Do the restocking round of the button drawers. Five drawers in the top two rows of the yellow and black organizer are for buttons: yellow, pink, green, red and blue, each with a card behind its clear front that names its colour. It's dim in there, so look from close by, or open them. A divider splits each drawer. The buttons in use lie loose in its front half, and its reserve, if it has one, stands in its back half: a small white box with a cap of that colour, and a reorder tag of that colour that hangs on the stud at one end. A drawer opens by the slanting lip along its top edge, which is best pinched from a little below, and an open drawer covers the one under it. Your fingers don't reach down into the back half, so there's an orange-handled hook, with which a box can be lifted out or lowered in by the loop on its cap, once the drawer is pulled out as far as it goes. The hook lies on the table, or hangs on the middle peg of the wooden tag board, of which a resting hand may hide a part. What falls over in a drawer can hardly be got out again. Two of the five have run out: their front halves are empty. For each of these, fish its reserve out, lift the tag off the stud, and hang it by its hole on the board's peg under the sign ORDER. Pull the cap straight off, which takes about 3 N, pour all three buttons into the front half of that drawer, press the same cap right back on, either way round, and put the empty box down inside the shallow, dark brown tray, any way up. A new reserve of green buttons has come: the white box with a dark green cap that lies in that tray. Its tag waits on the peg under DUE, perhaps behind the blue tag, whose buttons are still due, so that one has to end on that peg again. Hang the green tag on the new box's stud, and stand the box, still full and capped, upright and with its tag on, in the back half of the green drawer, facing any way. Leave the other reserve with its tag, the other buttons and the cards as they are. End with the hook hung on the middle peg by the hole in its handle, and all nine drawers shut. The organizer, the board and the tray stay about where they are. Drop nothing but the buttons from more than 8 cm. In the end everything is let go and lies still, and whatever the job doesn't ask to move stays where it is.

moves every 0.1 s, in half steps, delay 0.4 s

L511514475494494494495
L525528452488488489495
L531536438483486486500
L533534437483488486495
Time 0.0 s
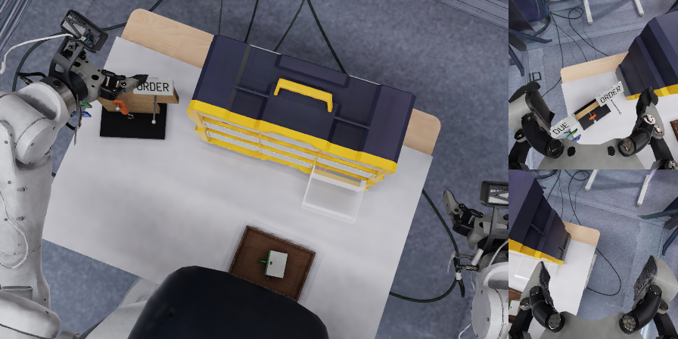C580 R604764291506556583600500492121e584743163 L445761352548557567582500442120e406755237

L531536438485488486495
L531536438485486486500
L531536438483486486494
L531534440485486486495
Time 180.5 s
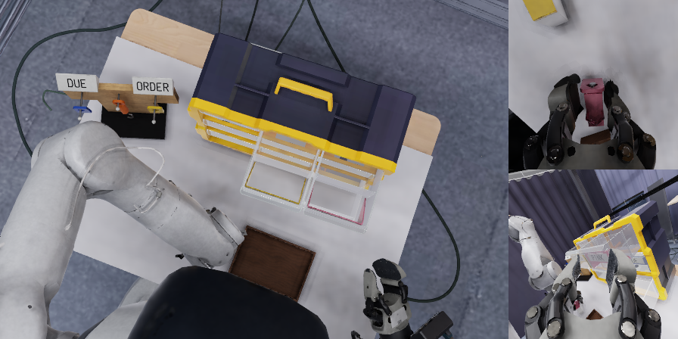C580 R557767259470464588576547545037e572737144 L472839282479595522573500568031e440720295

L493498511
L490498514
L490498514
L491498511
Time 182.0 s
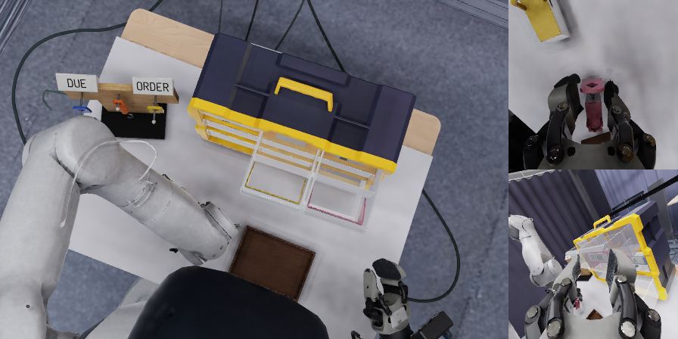C580 R557767259470464588576547545037e572737144 L469837285479595522573500568031e436717298

L476460550502534499490
L472462551501534502490
L475462552501534502490
L475462554501534502490e458448505
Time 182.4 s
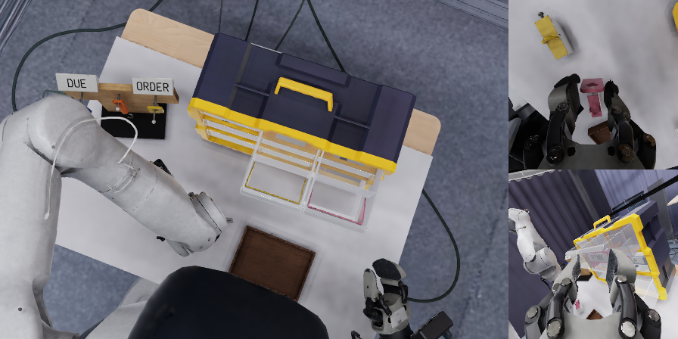C580 R557767259470464588576547545037e572737144 L467824291482595525581500558031e431705302

L475462552501534502490e454448502
L474462550500532500490
L474462550500532500490
L471462553501532502490
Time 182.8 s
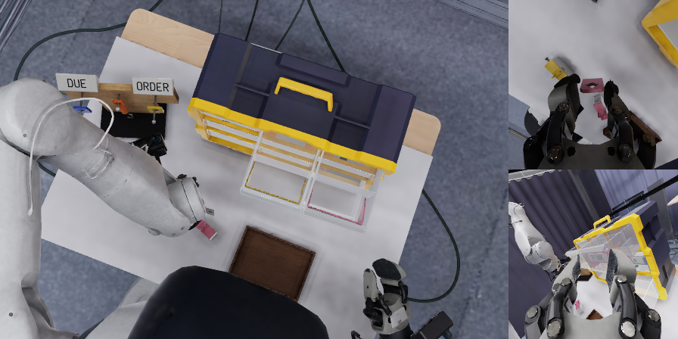C580 R557767259470464588576547545037e572737144 L462816301489595529594501534031e425694304

L471462553501534502490
L481472546501522502490
L491484537502508499490
L496492528502506499490
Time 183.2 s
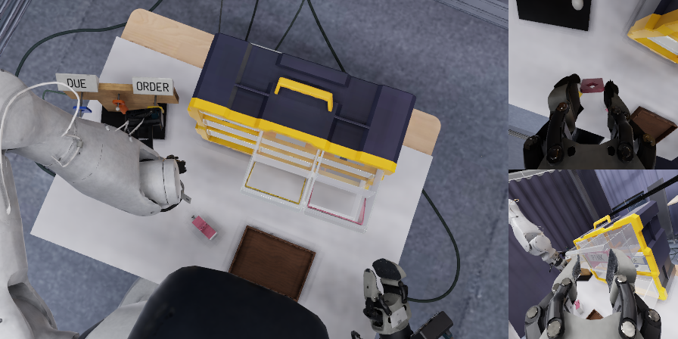C580 R557767259470464588576547545037e572737144 L458809311497595530600501509031e417683304

L495494523
L498494520500502500490
L499496517500504500490
L499496515
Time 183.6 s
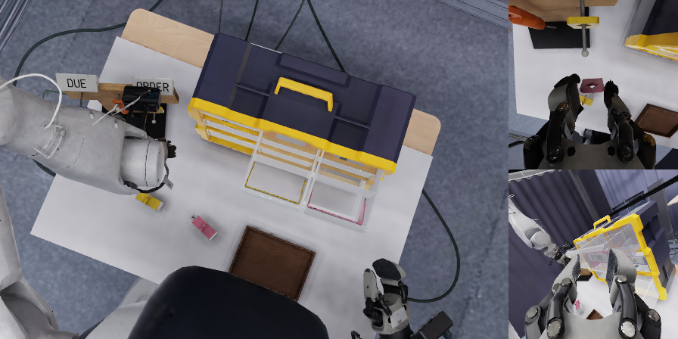C580 R557767259470464588576547545037e572737144 L455805319501595531600501494031e415675303

L499496515502504499490
L500496515
L501498508
L501498504
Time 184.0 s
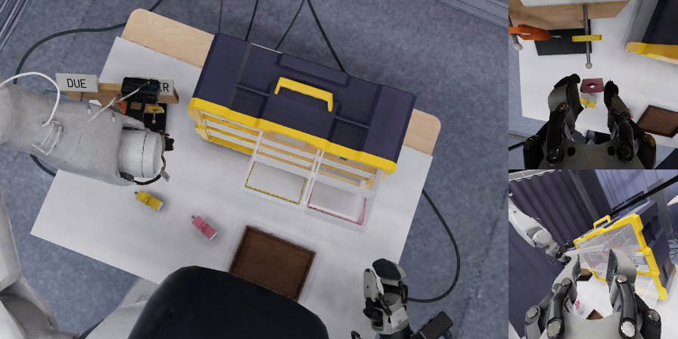C580 R557767259470464588576547545037e572737144 L454804322501595530600502492031e415674303

hold
hold
hold
hold
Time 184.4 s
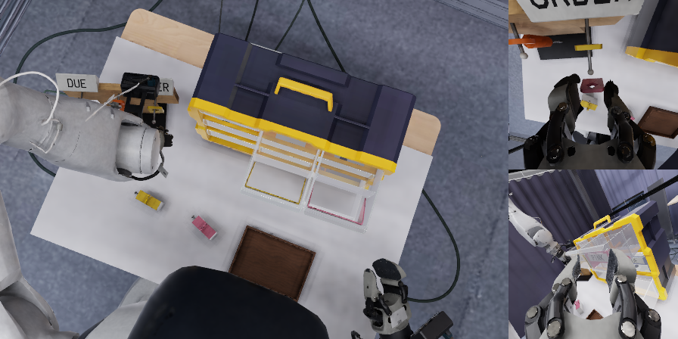C580 R557767259470464588576547545037e572737144 L454803324501595531600502491031e415673302

L500500506
L500502513
L501502516
L500502515
L500502513
L500502513
L500502515
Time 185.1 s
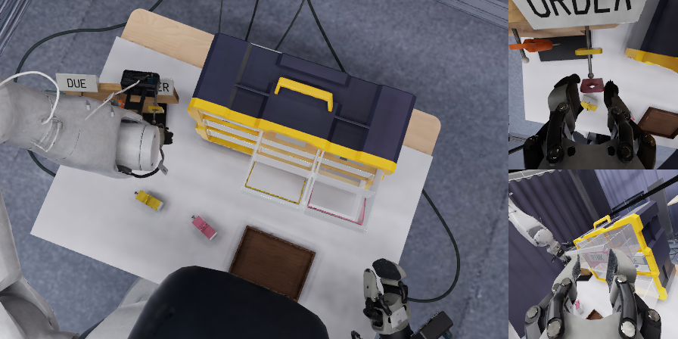C580 R557767259470464588576547545037e572737144 L454803326502595531600501490031e415673302

L501500516
L501500516
L502500514
L500500515
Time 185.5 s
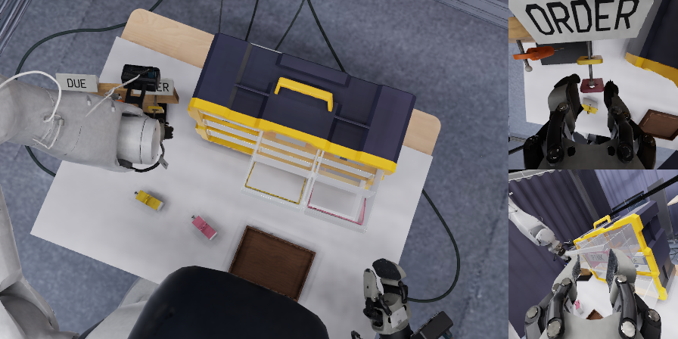C580 R557767259470464588576547545037e572737144 L454803328502595531600501491031e415673303

L502502512
L500504506
L500508500
L499508498
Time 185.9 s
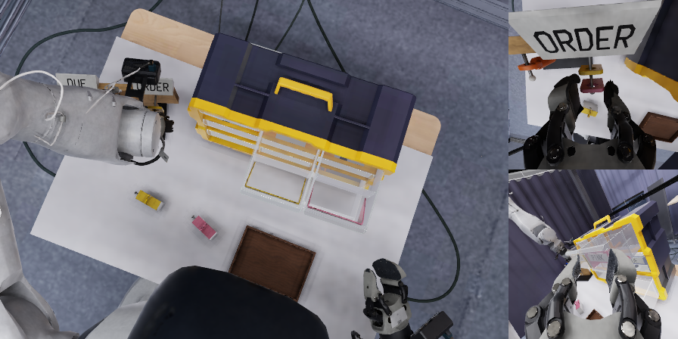C580 R557767259470464588576547545037e572737144 L454803331502595531600501491031e416673303

L499504498
hold
hold
hold
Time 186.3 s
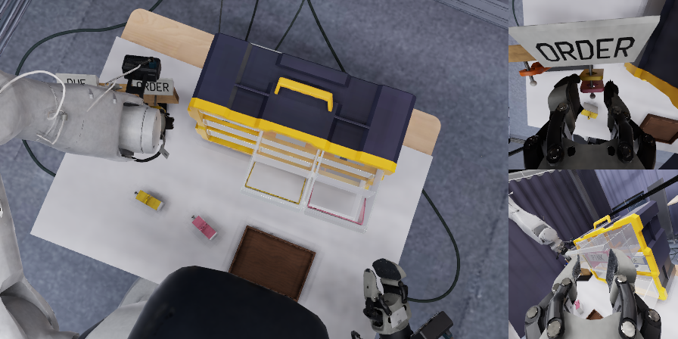C580 R557767259470464588576547545037e572737144 L454804333502595531600501491031e417673303

L500502500498500501515
L499502498498500501515
L500500500500500500512
hold
hold
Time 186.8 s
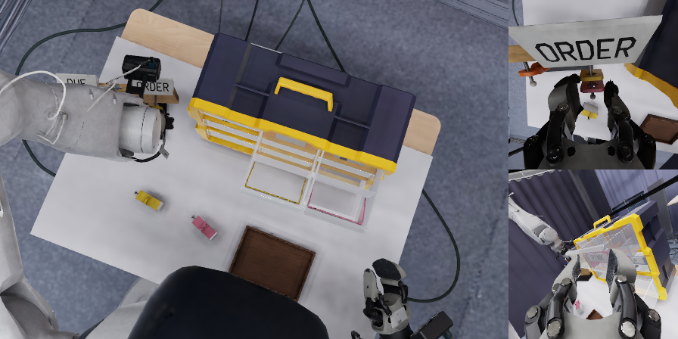C580 R557767259470464588576547545037e572737144 L454804332502595531600501491032e417673303

hold
hold
hold
hold
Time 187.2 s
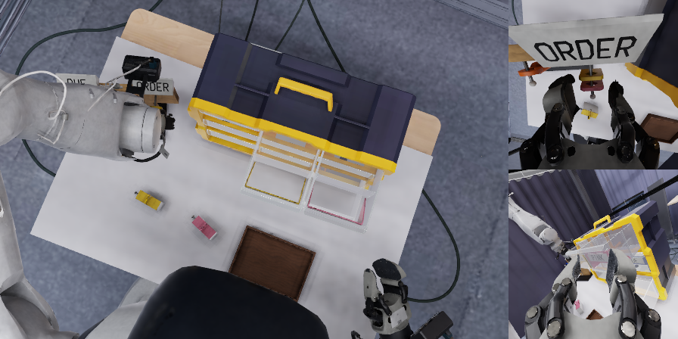C580 R557767259470464588576547545037e572737144 L454804332501595531600502491044e417673303

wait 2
L499474492
L499448484
L509460463507510496500
L520486443513518494500
L511502448505512496500
L511512450505512496500
L516518445511518496500
L517524429509520495500
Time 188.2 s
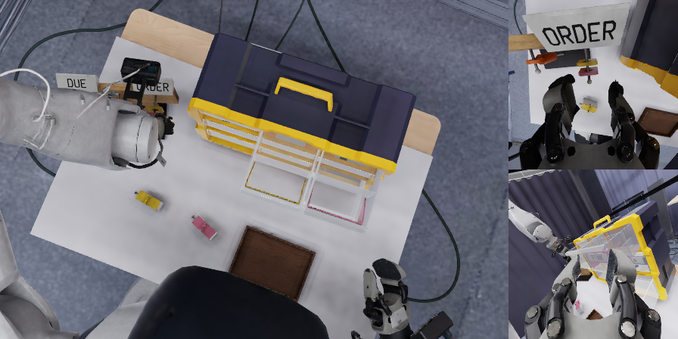C580 R557767259470464588576547545037e572737144 L455797330504594534599501488044e414668301

L517524429509520495500
L519526427511520494500
L517526429510520497500e511556507
L517526429508520498496
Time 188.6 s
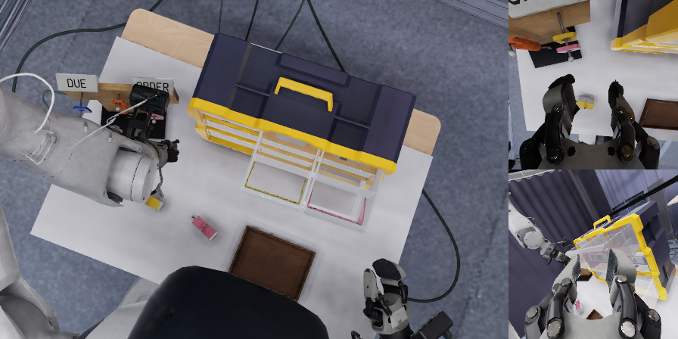C580 R557767259470464588576547545037e572737144 L459799318513590541597498474044e414672302

L522524430511520494500
L518524431509520495500
L517524427509520495500
L519524429511520494500
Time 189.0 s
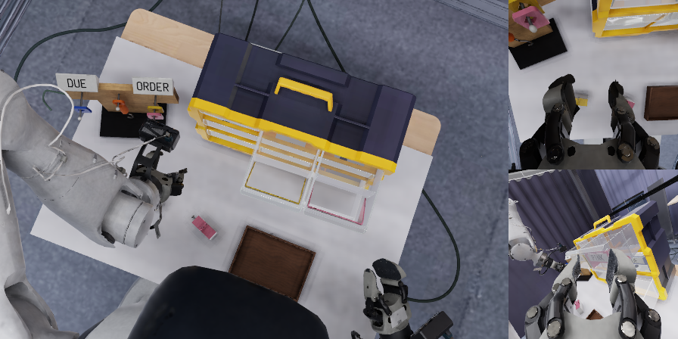C580 R557767259470464588576547545037e572737144 L463803305523585547592497461044e417682304

L517526429509520495500
L519526435510520497500
L516526438510518497500
L515522443509516495500
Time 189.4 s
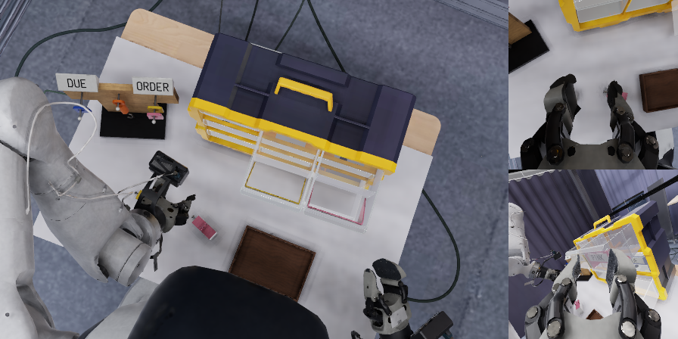C580 R557767259470464588576547545037e572737144 L468806295533580551586497449041e420693304

L511516461506512498500
L508522481502506499500
L511526494502504499500
L511526496
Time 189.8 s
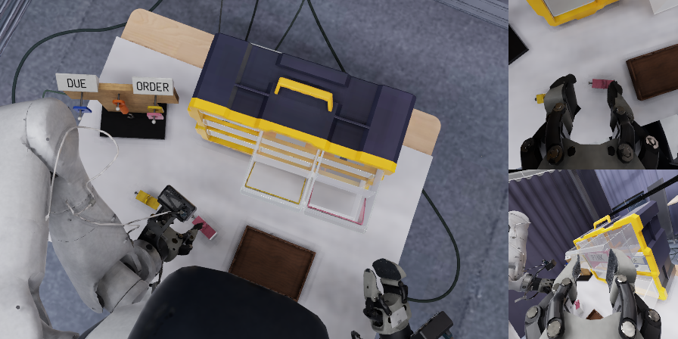C580 R557767259470464588576547545037e572737144 L472810280544573552577499436041e426708302

L510520497502502499500
L508516498
L508516498502502499500
L508514498e496514493
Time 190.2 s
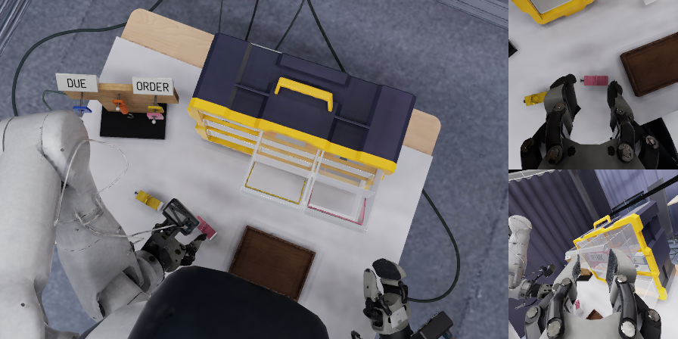C580 R557767259470464588576547545037e572737144 L474814277547572552574500433041e428714299

L508514498500502500500e494512494
L504514501500502500500
L503508501
L499504498
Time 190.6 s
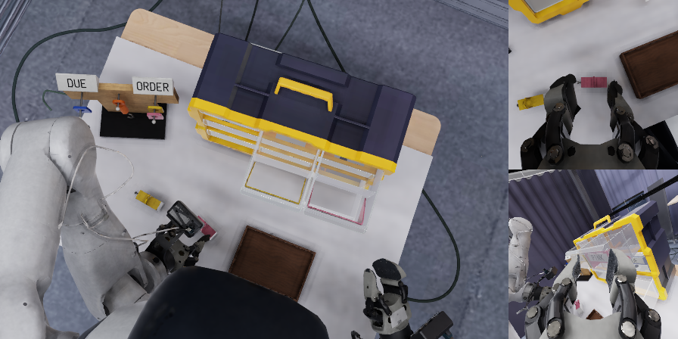C580 R557767259470464588576547545037e572737144 L476818276548571552573500432041e429717298

hold
hold
hold
hold
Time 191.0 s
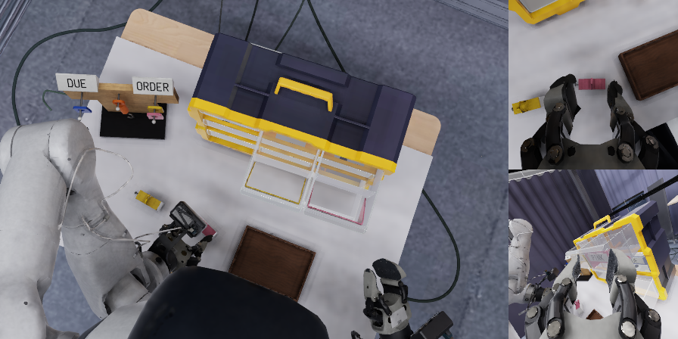C580 R557767259470464588576547545037e572737144 L477820276549571551573500431041e429719297

L506516506500500500483
L510526512500500500483
L509526514502500499490
L507522510
L506518506
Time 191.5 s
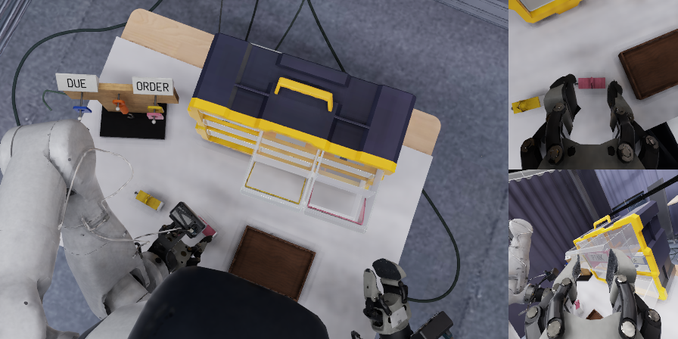C580 R557767259470464588576547545037e572737144 L477820276549571551573500431038e429719297

L506514506
L506512506
L506512506
L506512505
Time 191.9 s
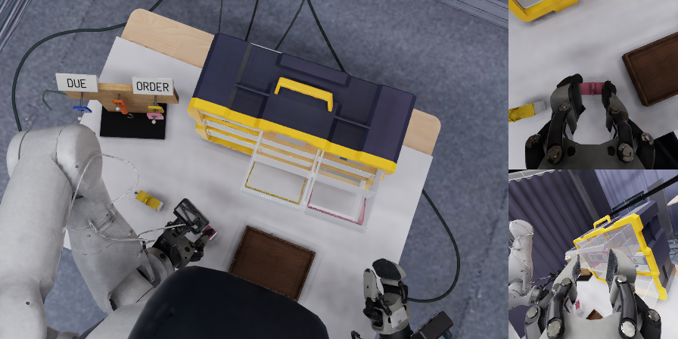C580 R557767259470464588576547545037e572737144 L478825279549570552573500431025e431721296

L506510505
L504506501500500500475
L503502501500500500475
L502500499498500501487
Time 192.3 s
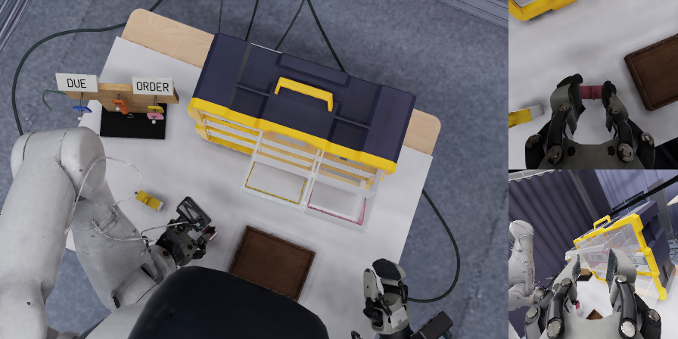C580 R557767259470464588576547545037e572737144 L479828280549570552573500431025e432722295

hold
hold
hold
hold
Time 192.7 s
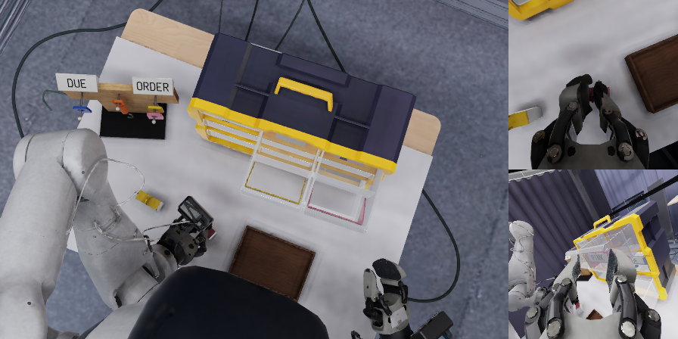C580 R557767259470464588576547545037e572737144 L479829280549570552572500431003e432723295

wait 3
Le472508496
Le443514493
L492502501e429518487
L494502500e429520483
L494502500e430520478
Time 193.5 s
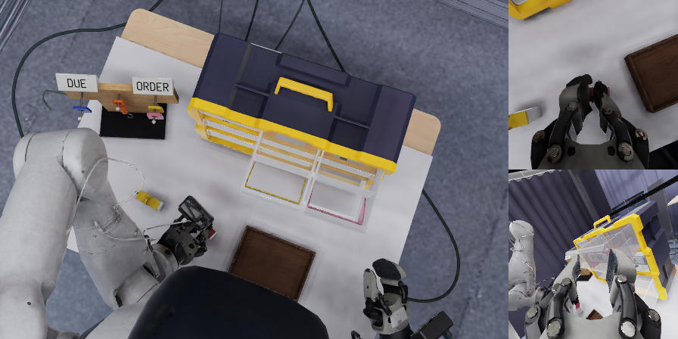C580 R557767259470464588576547545037e572737144 L480829280549571551572500431003e433722295

L494502500e433520473
L492504501e435520468
L492504501e436520464
L492502501e439520459
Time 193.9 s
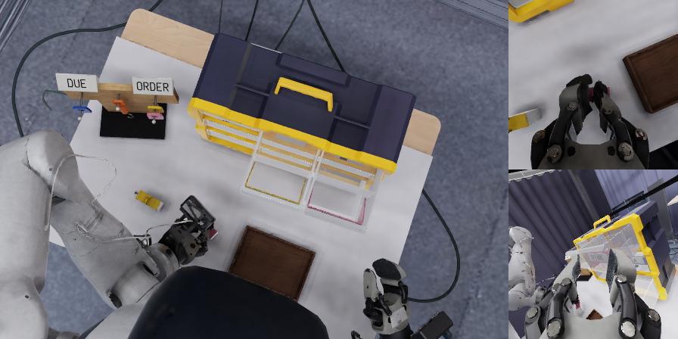C580 R557767259470464588576547545037e572737144 L480829280550570551572500430003e418726292

L492502502e442520456
L492504501e445520452
L492504501e448520447
L489504499e451518444
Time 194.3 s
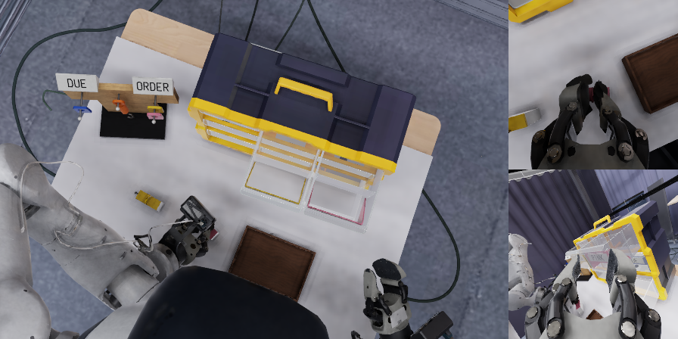C580 R557767259470464588576547545037e572737144 L481829280550570551571500430003e406729286

L490504501e454518441
L489504499e459518437
L489504499e463516436
L491506497e468516432
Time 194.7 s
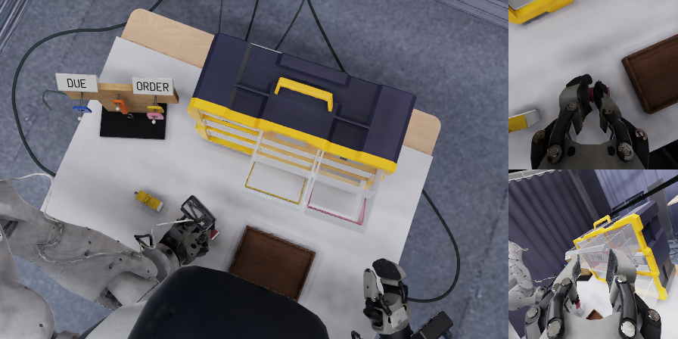C580 R557767259470464588576547545037e572737144 L481828280550570551571500430003e395733276

L491504497e472516431
L489506497e476514430
L491504499e481514428
L492504496e487514426
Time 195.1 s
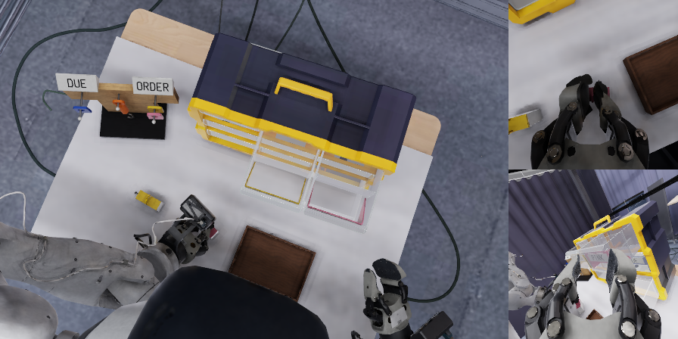C580 R557767259470464588576547545037e572737144 L481828281550570551572500430003e387737264

L492504496
L492504496
hold
hold
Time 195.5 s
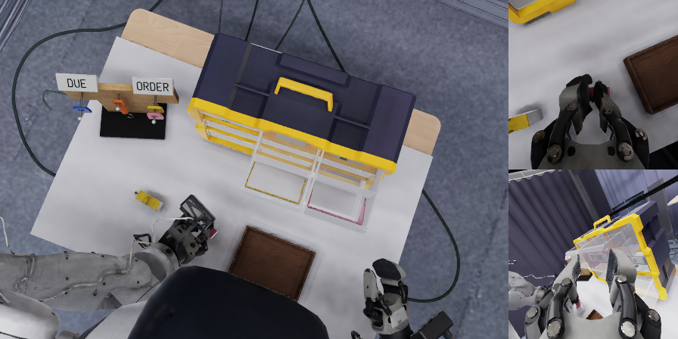C580 R557767259470464588576547545037e572737144 L480828281550570551572500430003e383740252

hold
hold
hold
hold
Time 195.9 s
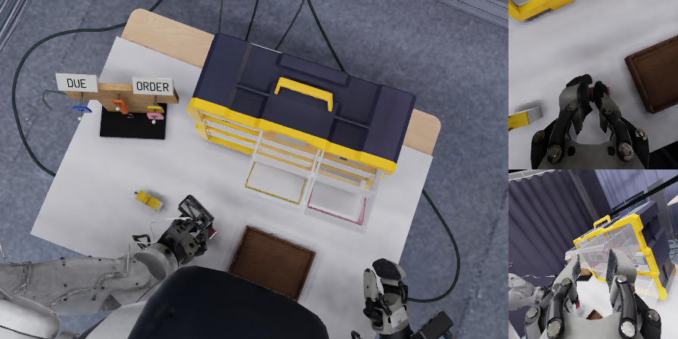C580 R557767259470464588576547545037e572737143 L480829280549571551573500431003e382740247

hold
R498488492500502487500 L502470499502502499498
R497478484500506475500 L502440499503502497498
R496472482501504477500 L503436497
R494474481499504477500e516458478 L510438493503504491498
R494474481498504475500e516454476 L515432489507508483498
R493472479499502477500 L515432487509508482498e472476486
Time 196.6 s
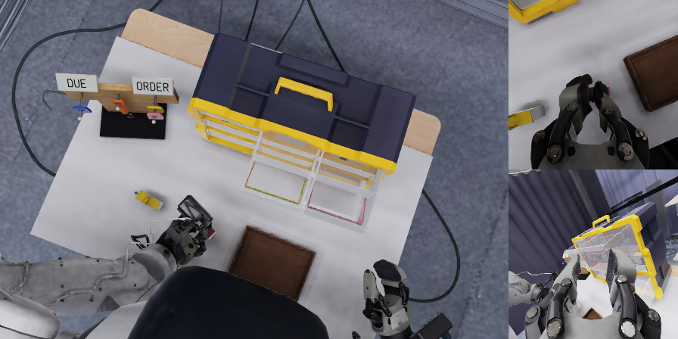C580 R557766258470466589580542543037e573735142 L480825280549570552572500431003e381739247

R495474483501504477500 L517434486509510482498e477478486
R495476485501504477500 L522434485509512482498
R495474485501504477500 L523434486512512484498
R496482489500502485500 L513458489507506489498
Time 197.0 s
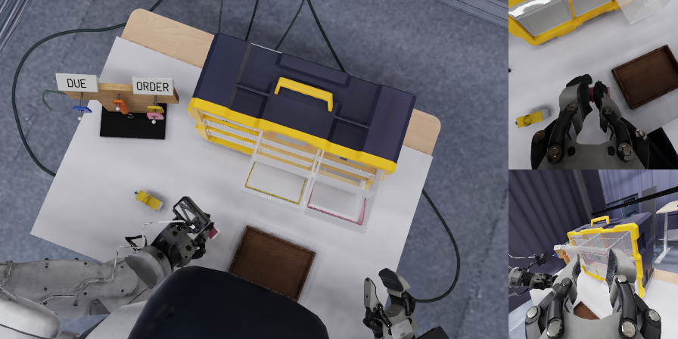C580 R557761254468472590587528540037e575727137 L482811279557563553569497428003e376734248

R496484493500500485500 L515460487505508490498
R496480495502500479500 L520446485508512487498
R496476493503500476500 L527434485512514486498
R496484495501500485500 L517458488508508491498
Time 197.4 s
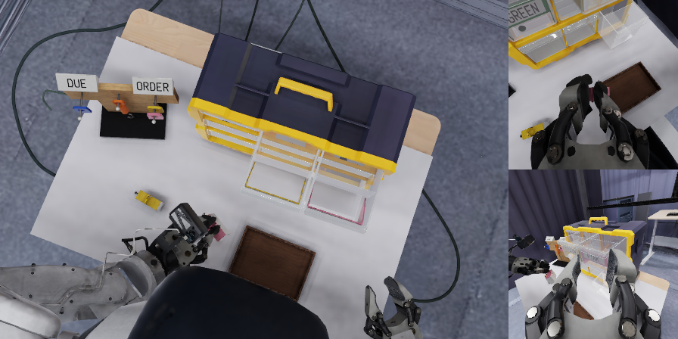C580 R557757251466477591592513537037e575720133 L486798277568551552563495423003e372730247

R497484499502500487500 L518456490507508489498
R499482503502498480500 L524442488510512486498
R499478503502498479500 L527432487512514486498
R499484503501498485500 L518454492508510491498
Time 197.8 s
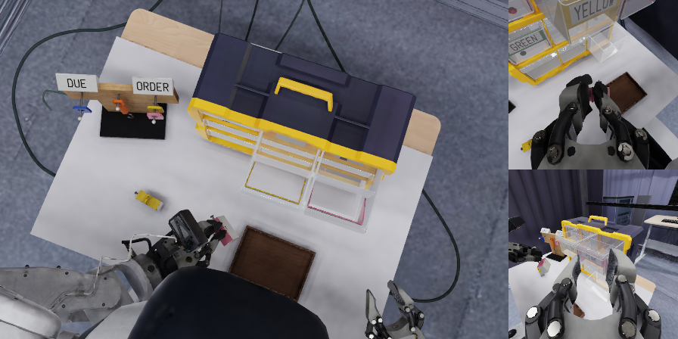C580 R556754250464482591593500537037e575715131 L490787274576542550557495418003e370727248

R496486508503496484500 L521456493508508491498
R498484513503494478500 L531444492513510488498
R499480515505492477500 L535436491512512486498
R498482520505492475500 L541438496510510484498
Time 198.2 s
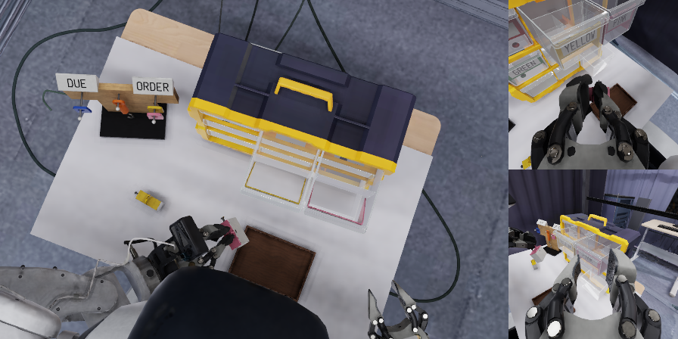C580 R556751250461486591592488537037e575712129 L495776272583532546550496413003e369725250

R500486527506490473500 L546440500512506484498
R500484527507490477500 L543446503510504486498
R503490529507490477500 L548454506507502489498
R504496532507492475500 L556456512509502489498
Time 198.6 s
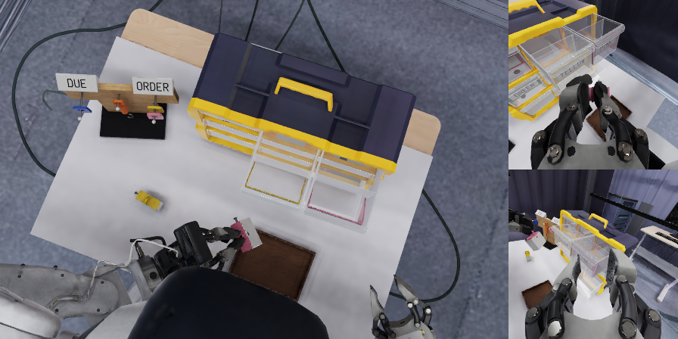C580 R556749253456490589587474541037e577711130 L501765270588521542543499410003e370726251

R507500529507494477500 L552462513507500489498
R510508530508496479500 L553474521505496490498
R511518534510496478500 L561478527503494491498
R510520532510496478500 L562480529504492492498
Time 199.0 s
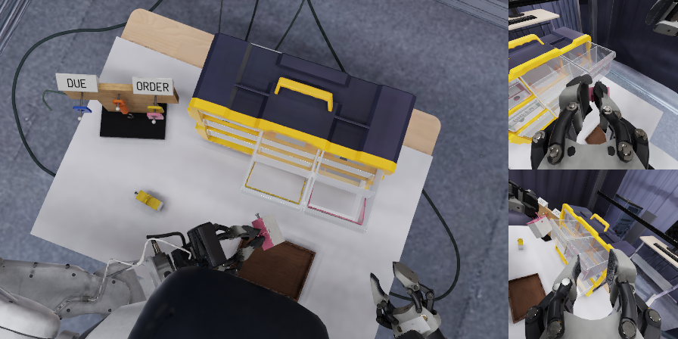C580 R556747258448495585578458545037e582712134 L510755271591510540540502409003e375732252

R509524535510498478500e523520533 L562484531504490492498
R510528539510500480500 L565490532502490493498
R510526539511502482500 L563492533502490493498
R508520527507502487500 L545492523501492496498
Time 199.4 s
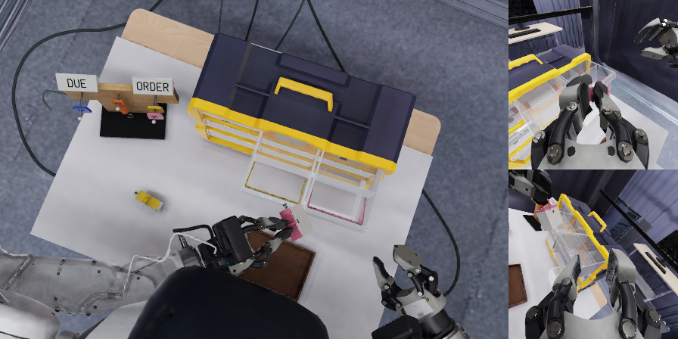C580 R557749264445498583569442544037e588715140 L522750275590503543543502410003e385741252

R500512525504500492500 L538496520501494497498
R494508527502500493500 L536494520501494496498
R491506526 L533496519501494496498
R494506521503500497500 L526496515
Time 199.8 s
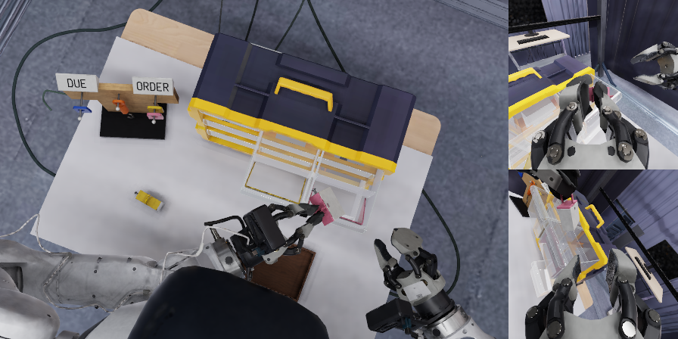C580 R558753271445499583560431539037e592719147 L534748280587498549549501413003e399749252

R497506518 L521496512502496499498
R499504515 L518496511
R497504511501502497500 L516496510499496498498
R497506511 L513496508
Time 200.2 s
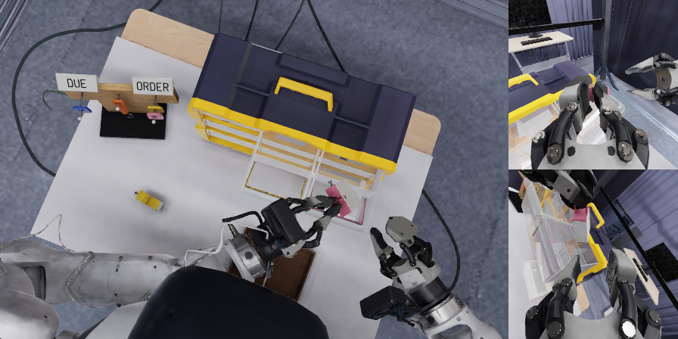C580 R557755276444500583557428538037e593722151 L540747284585496552552500415003e407752252

R497506511 L513496508
R499506511499500498500 L514496510501498497498
R501506508 L511498507
R501504504 L506500505
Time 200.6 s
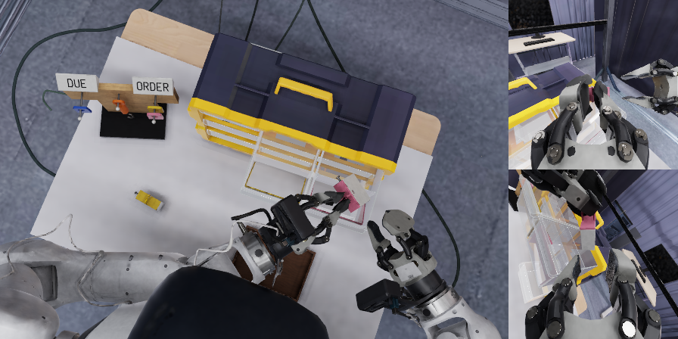C580 R556755279445500583557426537037e593724152 L543747285584496554554500416003e410754252

R503504501 L503498503
R502504499 L503496501
R502504499
R502504499
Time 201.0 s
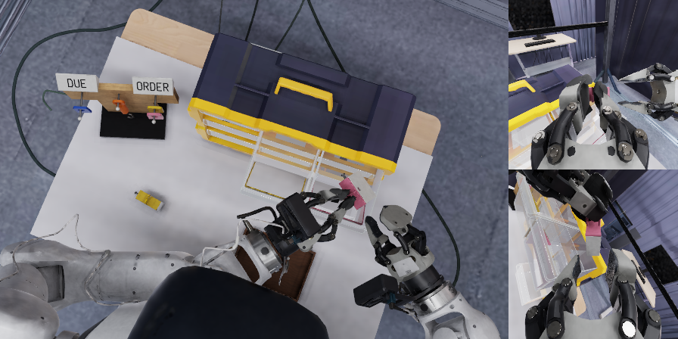C580 R555755281445500583556426537037e593726154 L545746286584495555555500416003e413754252

R502504499
R502504499
R503504501
hold
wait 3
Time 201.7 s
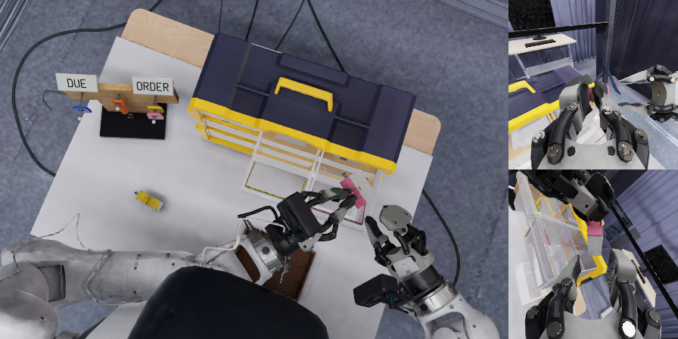C580 R555755281445500583556426537037e593726154 L546746287583494555555500416003e413754253

R492500515
R486502528
R484498528
R489498525
R492498519
R492498515499500503500
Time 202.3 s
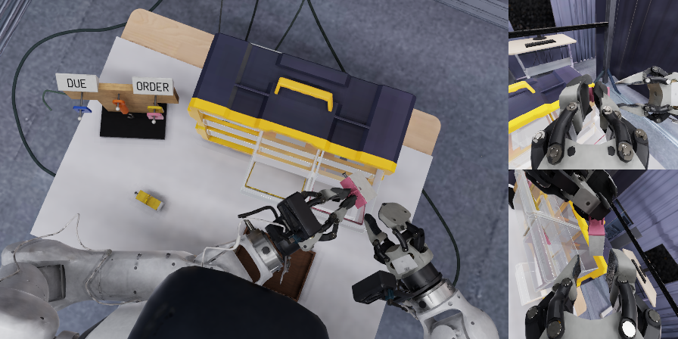C580 R554756283445501583556426538037e593728155 L546746287583494555555500416003e414754253

R492500513
R493500513
R494500514
R494498514
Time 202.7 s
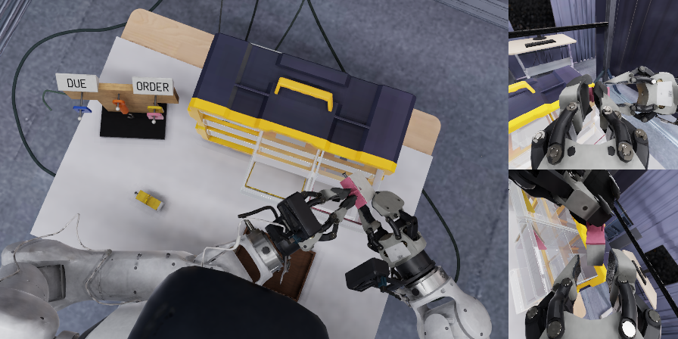C580 R552756287445501583556426538037e591732158 L546746287583494555555500416003e414754253

R496498508500500500463
R499498503500500500463
R500500500500500500477
R500500500500500500478
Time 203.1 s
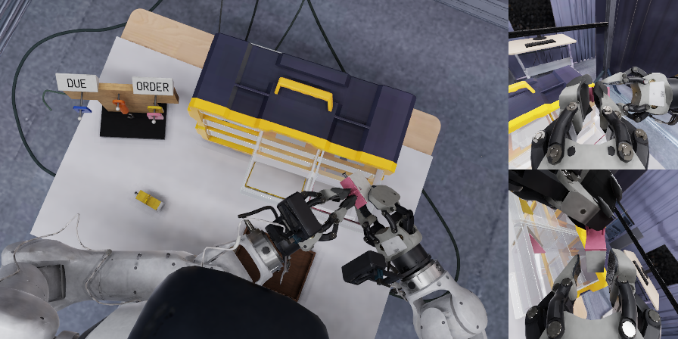C580 R551757290445501583557427538037e591734160 L546746287583494555555500416003e414754253

R500500500500500500478
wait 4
L497496499
L493494498
L487486492
L482480489
L481478487
L481484487
